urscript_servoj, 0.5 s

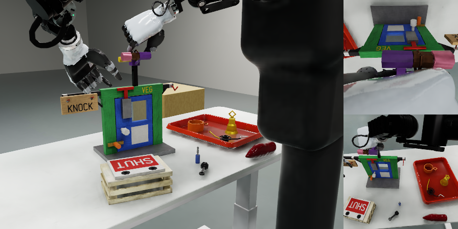R joints 106 0 -11 62 -116 12 13, 485 111 315, 34 -1 -94, 13 99 4, 11, tips -29 109 192, -38 154 214, -42 112 160, -63 117 152, -84 123 145. L joints -65 60 -15 -76 44 -39 3, 403 244 266, -34 -80 -49, 91 -15 -39, 66, tips 21 104 188, 21 203 194, 32 129 148, 54 134 141, 75 138 136. Camera -334 658 391, 74 -62 -25, -64 -77 0
servoj([1.8547, 0.0063, -0.1843, 1.0780, -2.0204, 0.2112, 0.2193]) # right
rq_move(224) # right
set_thumb([-0.029, 0.109, 0.192]) # right
set_index([-0.038, 0.154, 0.214]) # right
set_middle([-0.042, 0.112, 0.160]) # right
set_ring([-0.063, 0.117, 0.152]) # right
set_little([-0.084, 0.123, 0.145]) # right
servoj([-1.1292, 1.0533, -0.2588, -1.3265, 0.7725, -0.6893, 0.0495]) # left
rq_move(69) # left
set_thumb([0.021, 0.104, 0.188]) # left
set_index([0.021, 0.203, 0.194]) # left
set_middle([0.032, 0.129, 0.148]) # left
set_ring([0.054, 0.134, 0.141]) # left
set_little([0.075, 0.138, 0.136]) # left

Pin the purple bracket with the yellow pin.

rq_move(255) # right
servoj([-1.4248, 0.6991, -0.2774, -0.9583, 0.7828, -0.7772, 0.2632]) # left
rq_move(163) # left
set_thumb([0.022, 0.115, 0.189]) # left
set_index([0.023, 0.187, 0.198]) # left
